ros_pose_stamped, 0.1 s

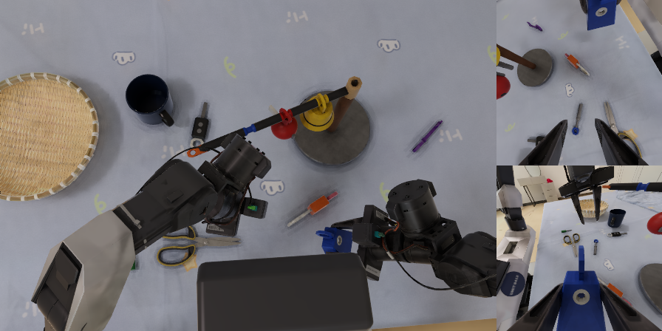R 222 -126 167, 15 67 -73, 95 -29 -8, 44. L 303 39 173, 12 -22 -97, -94 28 -18, 35. Camera 168 32 1002, 23 -2 -97, -8 -100 0
right_pose: {position: {x: 0.2219, y: -0.1258, z: 0.1672}, orientation: {x: -0.755, y: -0.541, z: -0.275, w: 0.247}}
right_gripper: {position: 0.0442}
left_pose: {position: {x: 0.3026, y: 0.0392, z: 0.1727}, orientation: {x: 0.587, y: -0.799, z: 0.126, w: 0.019}}
left_gripper: {position: 0.0354}

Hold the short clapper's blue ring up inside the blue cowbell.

right_pose: {position: {x: 0.2227, y: -0.1257, z: 0.1685}, orientation: {x: -0.754, y: -0.541, z: -0.279, w: 0.246}}
right_gripper: {position: 0.0000}
left_pose: {position: {x: 0.3086, y: 0.0288, z: 0.1348}, orientation: {x: 0.563, y: -0.824, z: 0.055, w: -0.020}}
left_gripper: {position: 0.0359}
